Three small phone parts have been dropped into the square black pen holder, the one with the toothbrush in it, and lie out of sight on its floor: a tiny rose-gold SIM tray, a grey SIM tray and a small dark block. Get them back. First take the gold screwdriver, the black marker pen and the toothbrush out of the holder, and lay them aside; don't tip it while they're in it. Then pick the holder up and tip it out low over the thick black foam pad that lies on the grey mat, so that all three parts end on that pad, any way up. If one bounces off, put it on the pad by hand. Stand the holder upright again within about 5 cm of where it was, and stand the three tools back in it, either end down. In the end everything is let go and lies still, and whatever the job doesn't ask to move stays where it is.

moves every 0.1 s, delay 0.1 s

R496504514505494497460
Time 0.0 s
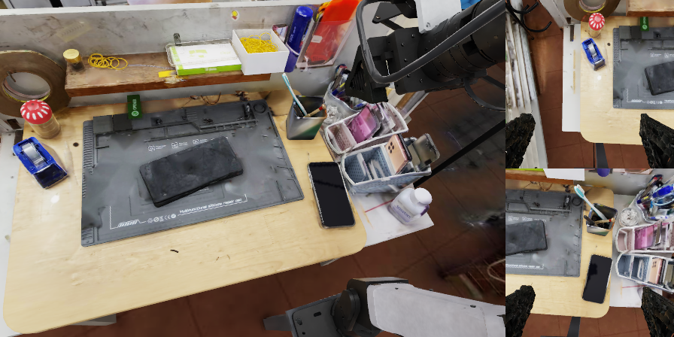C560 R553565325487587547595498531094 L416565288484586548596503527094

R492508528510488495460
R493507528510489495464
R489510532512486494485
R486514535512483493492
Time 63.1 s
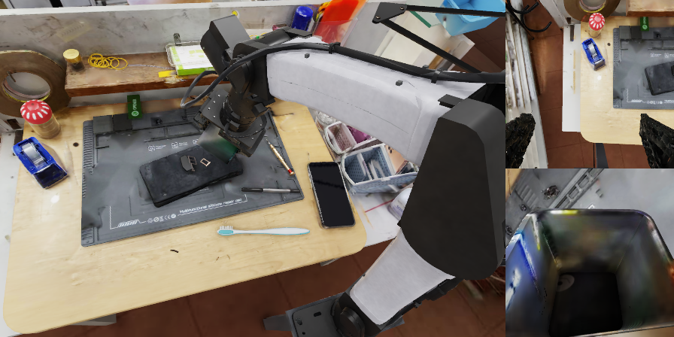C560 R503619335482595525589527463075 L416565288484586548596503527094

R533481551543491485490
R537478554543492485490
R541475557543494486490
R530471552538496489490
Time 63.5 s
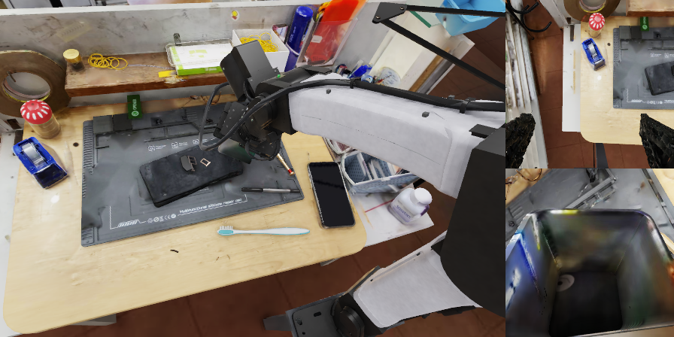C560 R515623339489589544595522480075 L416565288484586548596503527094

R529469551537497489490
R531468551538496489490
R530468547536498491490
R535467547537498490490
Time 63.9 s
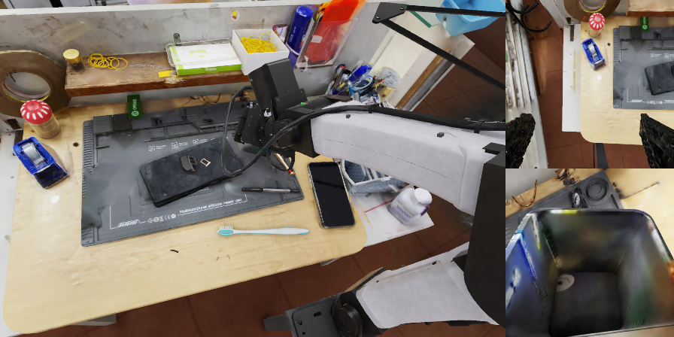C560 R525626345491581558598517490075 L416565288484586548596503527094

R535463549539498489490
R530461545537499490490
R533459545538499490490
R535457545539499490490
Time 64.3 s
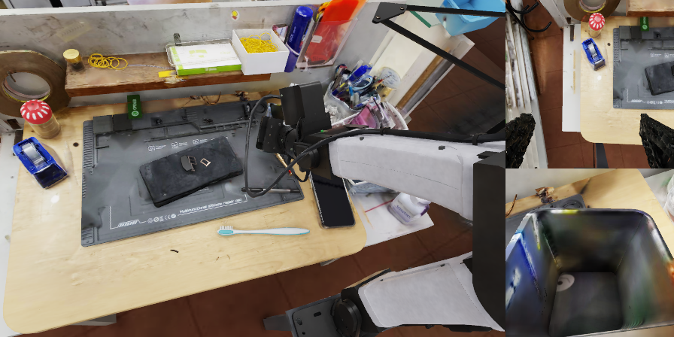C560 R535628349494571570599511498075 L416565288484586548596503527094

R536458542538500491490
R534467538534501491490
R528475534530501492490
R525484530526502493490
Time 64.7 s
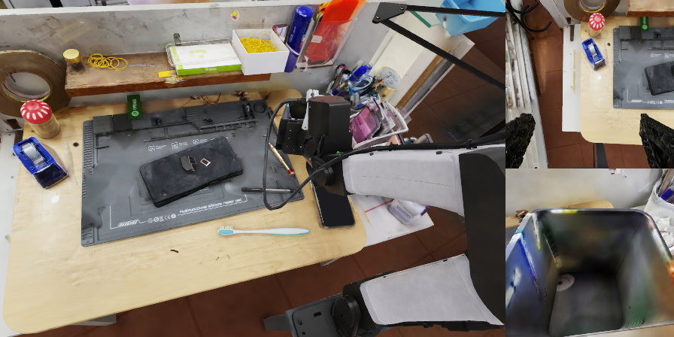C560 R546629354498559581600503501075 L416565288484586548596503527094

R518480526523502495490
R511477523520503496490
R506478520517503497490
R506485517514504497490
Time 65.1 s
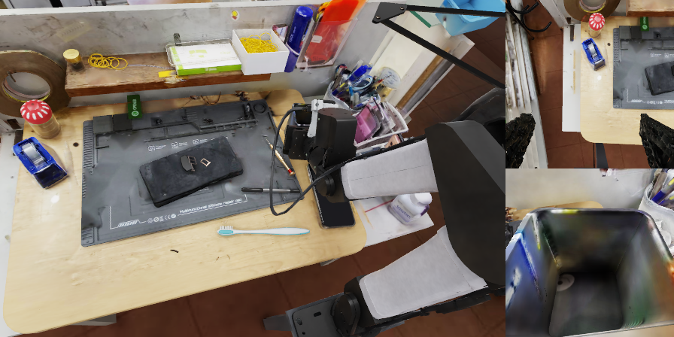C560 R550633355498555584600501502075 L416565288484586548596503527094

R507488515512504497490
R507489514511504497490
R508491512510505497490
R508494510509505497490
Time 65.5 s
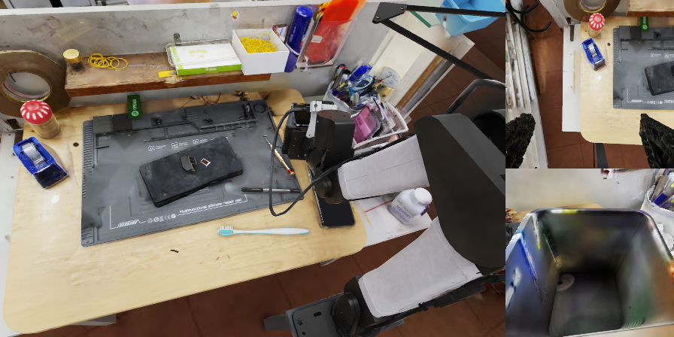C560 R549633356498553585600501502075 L416565288484586548596503527094

R509497508507505497490
R509499507506505497490
R510500506505505497490
R510500505505505497490
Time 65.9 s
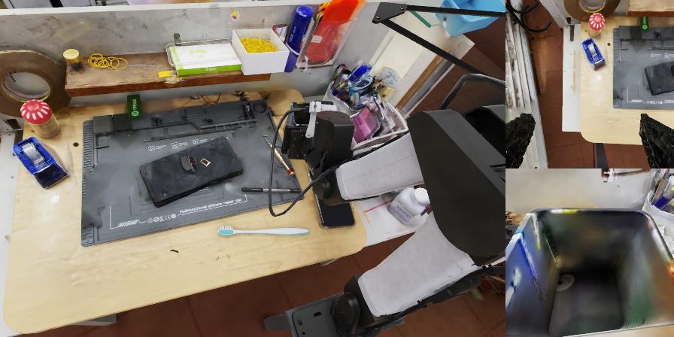C560 R549634357498551586600501502075 L416565288484586548596503527094

R510499505504505497490
R510500504504505497490
R510499504504505497490
R510499504504505497490
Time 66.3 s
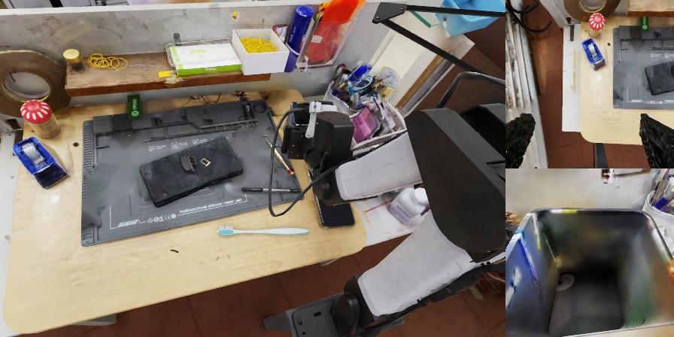C560 R549634357498550587600501502075 L416565288484586548596503527094

R509499504503505497490
R508499503502505497490
R508499502502504497490
R506499501501503498490
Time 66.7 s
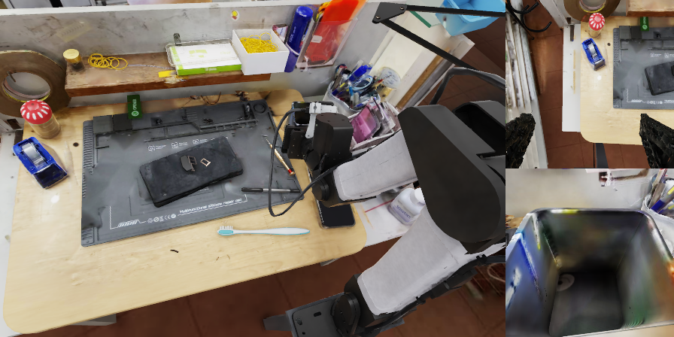C560 R550634358500548587600499500075 L416565288484586548596503527094

R504498501
R502498500
R501498500
R501498500
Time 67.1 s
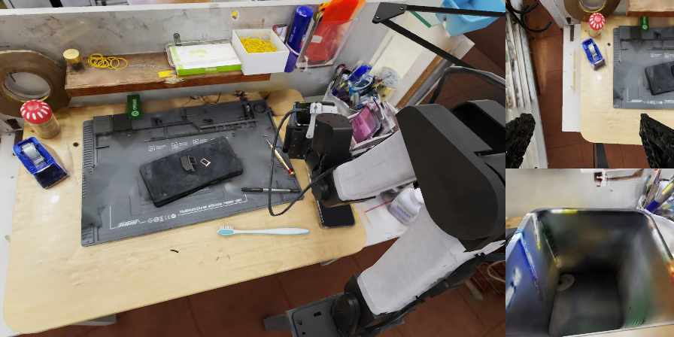C560 R551634358502548588600498499075 L416565288484586548596503527094

hold
hold
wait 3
R500499500500500500521
R500499500500500500521
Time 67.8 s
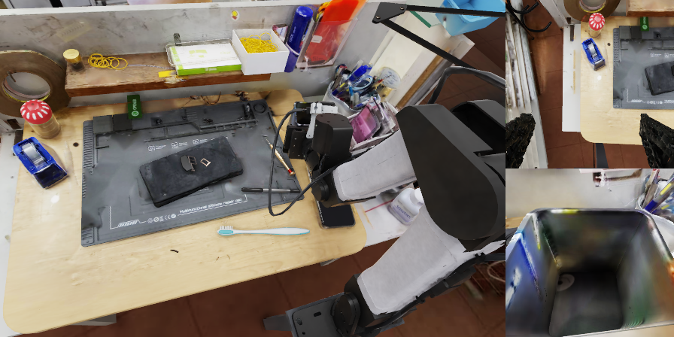C560 R551634358502548588600498498076 L416565288484586548596503527094

R500499500500500500517
R498497501
R496496502
R497496502
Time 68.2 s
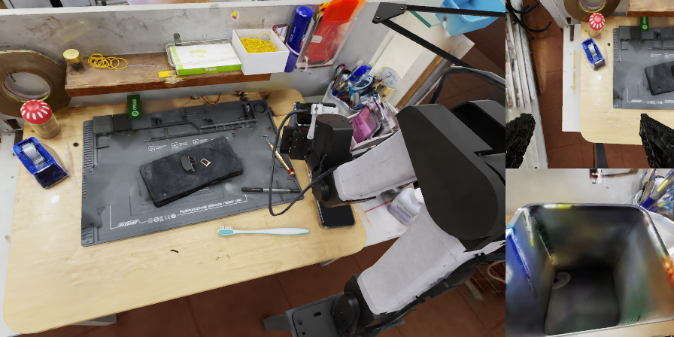C560 R552635357504549587600497497094 L416565288484586548596503527094

R498495487498499500500
R499494472494500499500
R499495469493500499500
R496492466493498499500
R491493463492495499500
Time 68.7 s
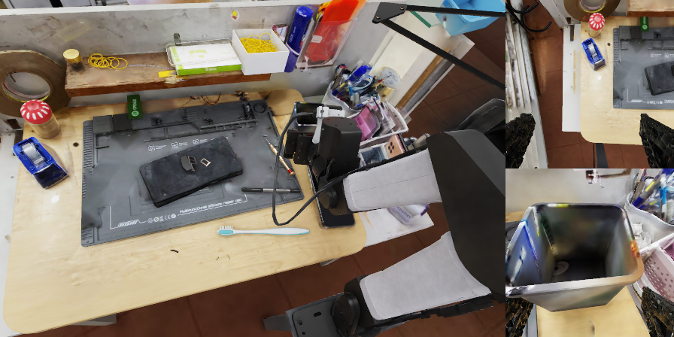C560 R553630350505551586600496497094 L416565288484586548596503527094

R490494463492494499500
R487497470490490498500
R483505475485485497500
R480513478481481496460
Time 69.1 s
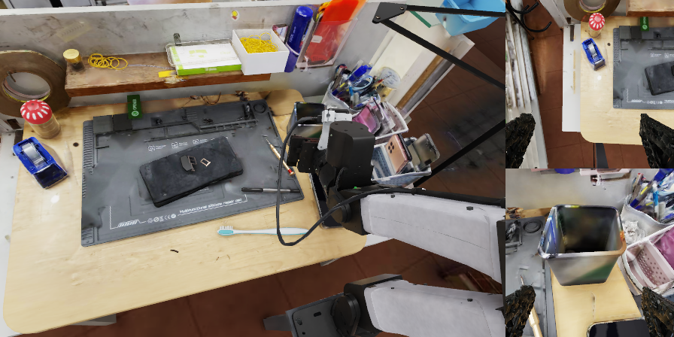C560 R552625341501555584600495502094 L416565288484586548596503527094

R476512483480478496460
R475507489481477497463
R476504491481477497484
R478505490481477498491
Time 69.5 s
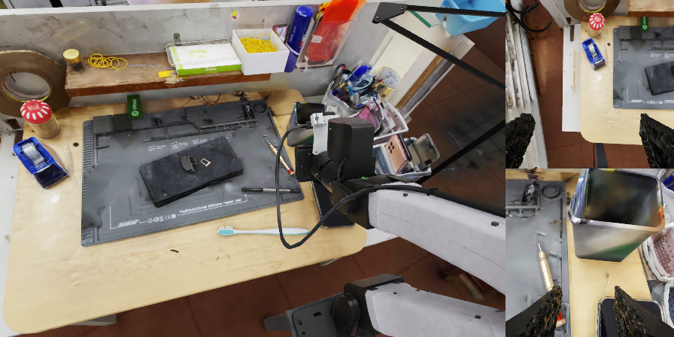C560 R547628338490569571598492521039 L416565288484586548596503527094

R479508489480477497500
R479513490480478497500
R479514491480478497500
R480514497485481499500
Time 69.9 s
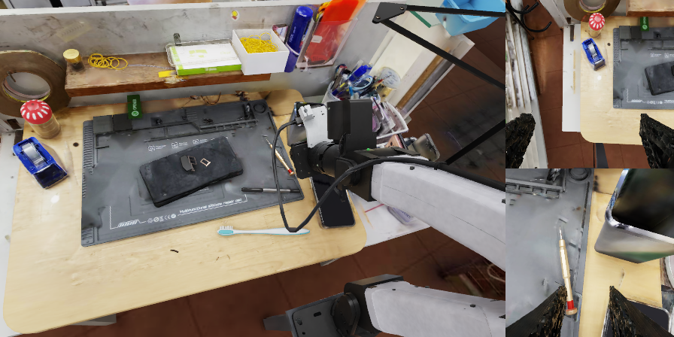C560 R543629337482581556592493539039 L416565288484586548596503527094

R480514503489483500500
R485517501492488501500
R488517500494492502500
R490514499496494503500
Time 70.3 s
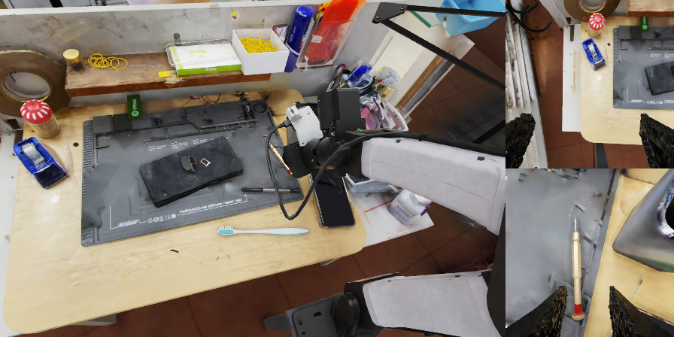C560 R541634337479586547587495548039 L416565288484586548596503527094

R491512499497495503500
R491512500498496503500
R492512500498497503500
R492514499498497503500
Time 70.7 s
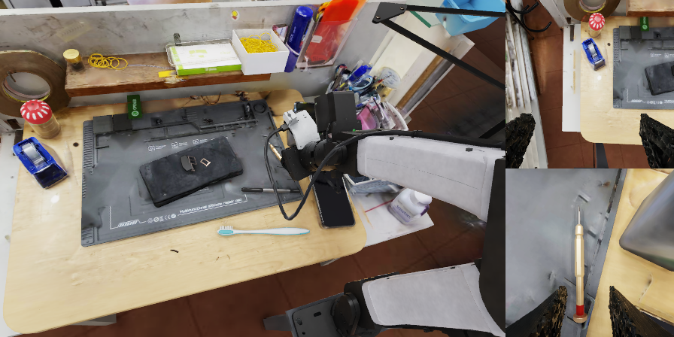C560 R540637337479587545587496550039 L416565288484586548596503527094

R493515498498497503500
R492513498498497503500
R492510499498497503500
R492507500499497503500
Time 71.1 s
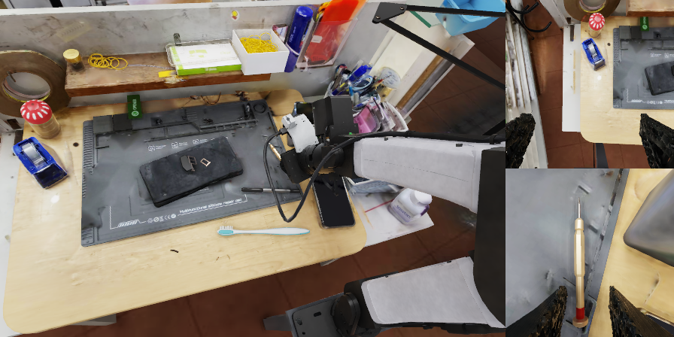C560 R541639336479588544587496550039 L416565288484586548596503527094

R492506500499497503500
R492506500499497503500
R492506499499497503500
R493505499499497503500
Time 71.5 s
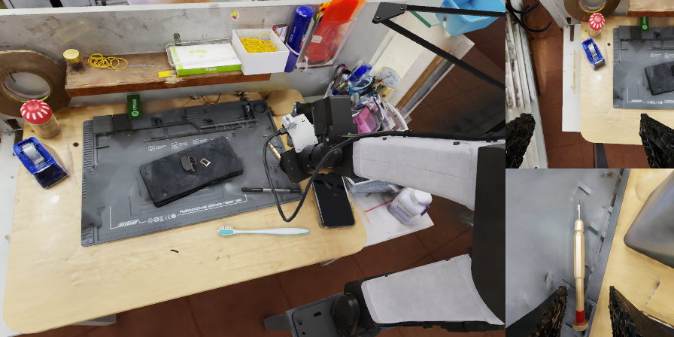C560 R540640336478588543587497550039 L416565288484586548596503527094

R494502499499498502500
R496501499
R498500500
hold
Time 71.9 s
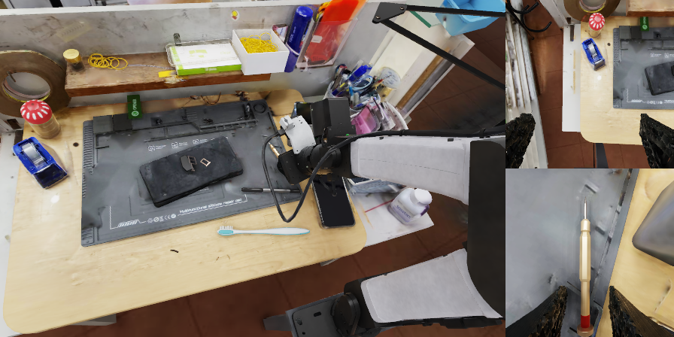C560 R539641336476587542586499551039 L416565288484586548596503527094

hold
hold
hold
R500499501500500500462
R500499500500500500462
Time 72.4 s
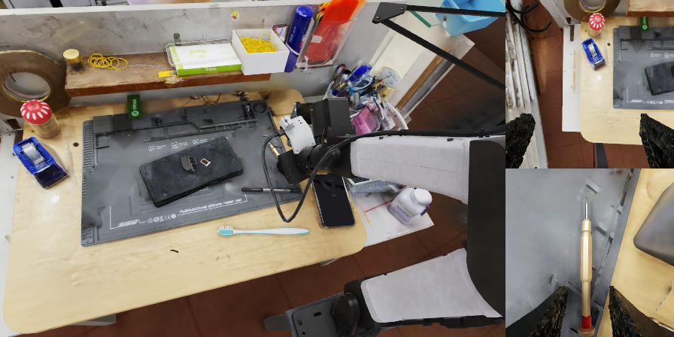C560 R539641336476587542586499551017 L416565288484586548596503527094

R500499500500500500484
R501500500500500500492
R501500500500500500493
R501499500500500500493
R500499500
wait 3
R503487491496498497493
R507475481491497494493
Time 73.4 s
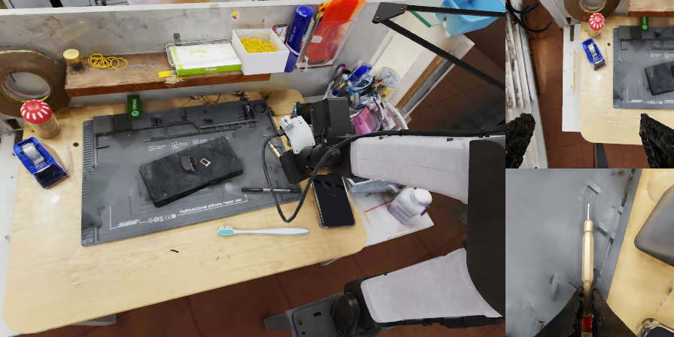C560 R539641336476588541585499552009 L416565288484586548596503527094

R511455485493493488493
R515439493496489483493
R519432500499486479493
R523433499499485475493
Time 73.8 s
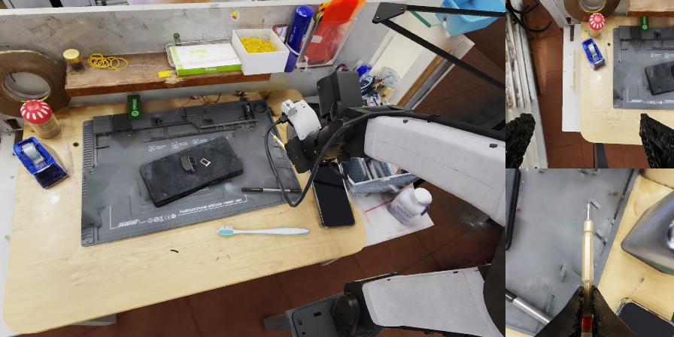C560 R540623338480590539580492560009 L416565288484586548596503527094

R524435496498484473493
R525435495497483472493
R523436496497483472493
R523440496496483472493
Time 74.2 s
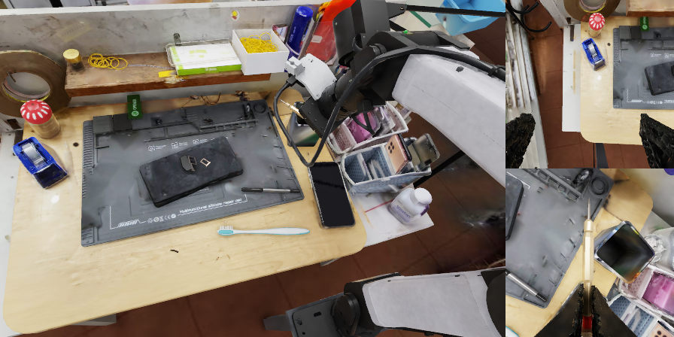C560 R544599343493590542566473570009 L416565288484586548596503527094

R523452497494483471493
R524458497492483471493
R524466499491483471493
R524470501491483471493
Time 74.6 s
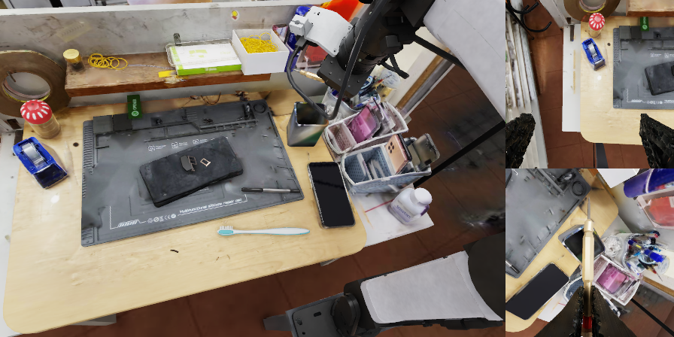C560 R548581348506590543545460579009 L416565288484586548596503527094

R524479502490483471493
R523485503490484472493
R523495504488485472493
R523501506488486473493
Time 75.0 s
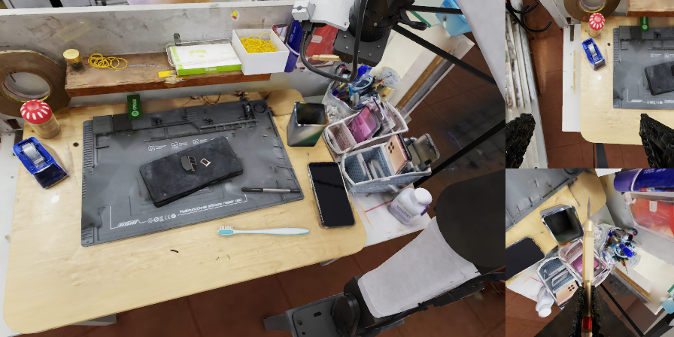C560 R552575353519590540522457587009 L416565288484586548596503527094

R522510507486486473493
R522516508486487473493
R523522508485487473493
R523523507485488474493
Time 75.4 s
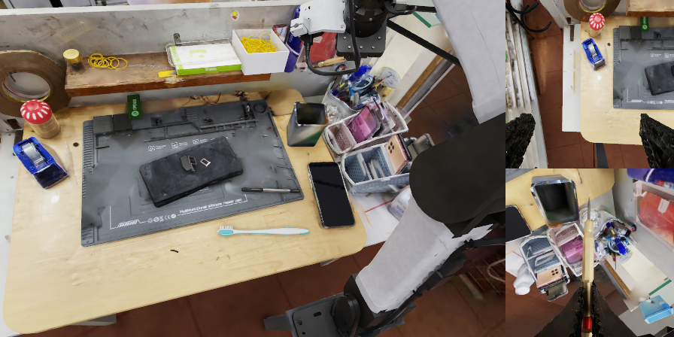C560 R556580357532589533501465594009 L416565288484586548596503527094

R518516504489491479493
R517516503489493481493
R516516503490494482493
R515518503490494483493
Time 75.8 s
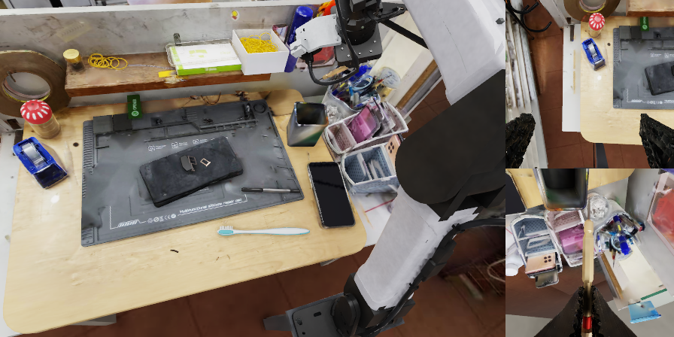C560 R559585360542587528489475596009 L416565288484586548596503527094

R513517502491495484493
R511514500492496486493
R510512501494497488493
R508512501494498489493
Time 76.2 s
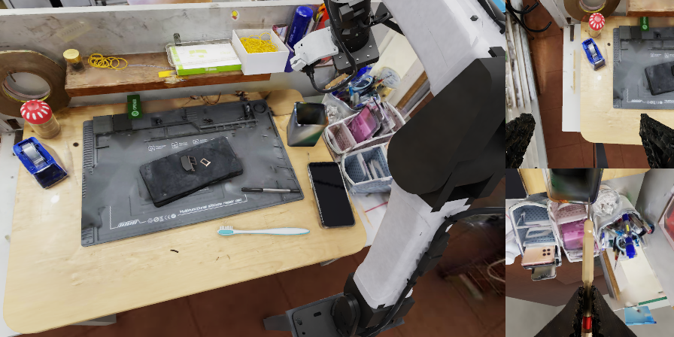C560 R561589360547585524482483597009 L416565288484586548596503527094

R508513501494498490493
R507513500494498490493
R507511500494498491493
R507508499495499491493
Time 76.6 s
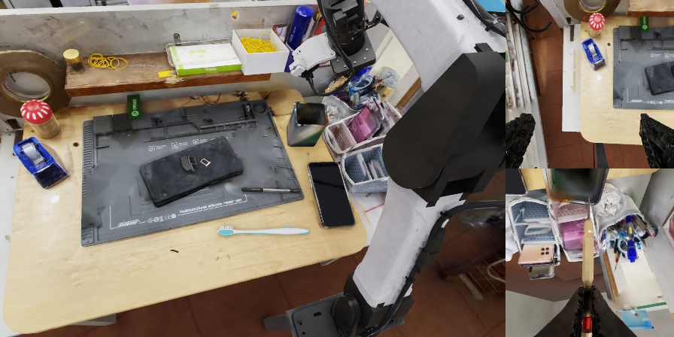C560 R561592361549584522480486597009 L416565288484586548596503527094

R506506498496499492493
R506504498497500492493
R506502497498500493493
R506502497498500493493
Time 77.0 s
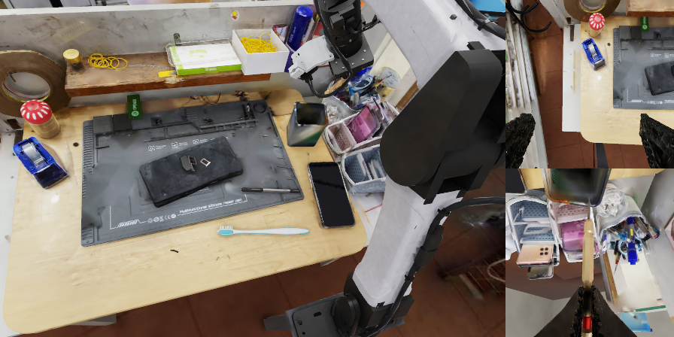C560 R562593362550584521479488597009 L416565288484586548596503527094

R506502497498500493493
R505502498498500494493
R504502498498500496493
R503502498
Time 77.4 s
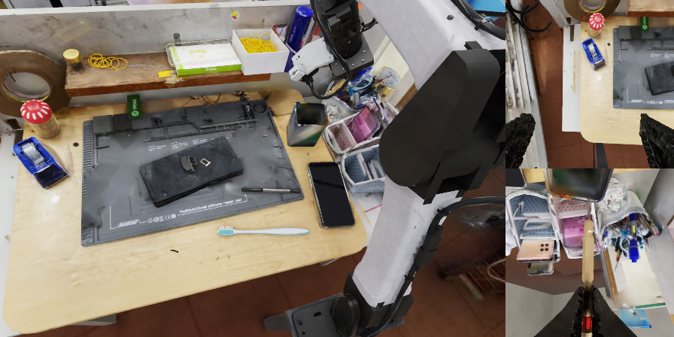C560 R563593362554582521479490597009 L416565288484586548596503527094

R502502498
R501501498
R500501498
R500501498
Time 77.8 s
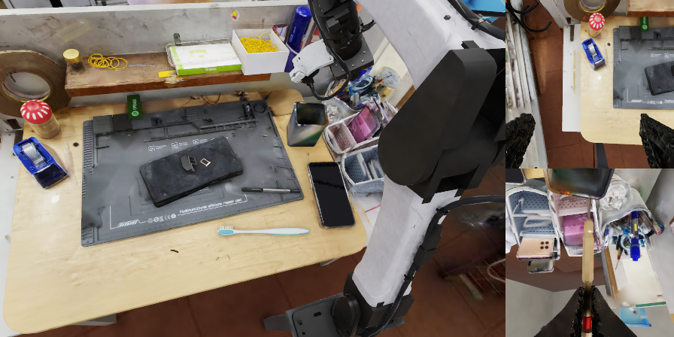C560 R563594361555581520479491597009 L416565288484586548596503527094

R500501498
R500500498
R500500498
hold
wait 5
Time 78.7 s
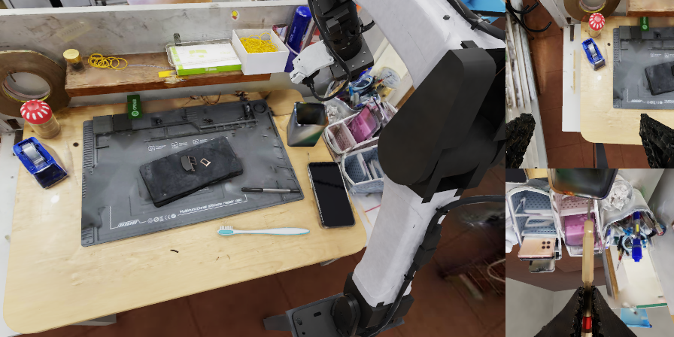C560 R563594361555581519479491597009 L416565288484586548596503527094

hold
R496499508505494498493
R493499516509488496493
R490500515512483494493
R487489515518481494493
